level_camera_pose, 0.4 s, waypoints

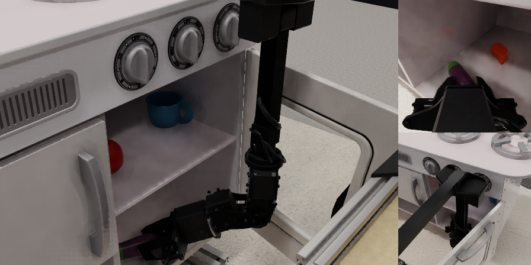R -69 480 533, -92 39 7, 8 1 100, 31. Camera 510, 0 49 87, 100 0 0
R483620383408539507508501600031

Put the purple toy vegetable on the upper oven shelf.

R491617378411539523525500597025
